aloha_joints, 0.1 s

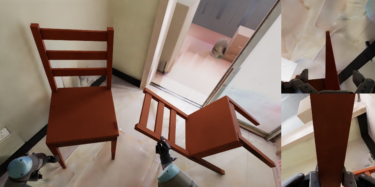R joints 46 -66 134 -272 -35 -45, 547 -344 344, 95 22 22, 10 45 -89, 37. L joints 72 -126 113 -105 -83 -16, 379 353 409, 47 -2 -88, 1 100 -2, 87. Camera -10 8 1447, 66 -15 -74, -5 -99 16
[1.252, -2.194, 1.965, -1.827, -1.453, -0.271, 1.00, 0.804, -1.157, 2.338, -4.740, -0.614, -0.789, 0.42]

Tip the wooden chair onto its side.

[1.252, -2.194, 1.965, -1.827, -1.453, -0.271, 1.00, 0.796, -1.162, 2.338, -4.754, -0.602, -0.778, 0.00]
